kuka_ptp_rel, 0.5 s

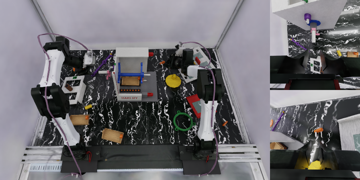R joints 2 131 85 13 -28 14, 566 -190 49, 73 49 -48, 28 -85 -45, 24. L joints 6 108 107 -80 46 101, 397 259 218, 19 -70 -68, -96 1 -28, 40. Camera -183 11 959, 52 1 -86, 0 -100 -1

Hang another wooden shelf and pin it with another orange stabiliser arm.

R: PTP_REL {A1 0.48, A2 4.82, A3 3.53, A4 0.32, A5 0.19, A6 0.26}
R: GRIP(23.7)
L: PTP_REL {A1 -0.04, A2 -0.34, A3 -0.63, A4 0.62, A5 0.13, A6 -0.24}
L: GRIP(39.6)
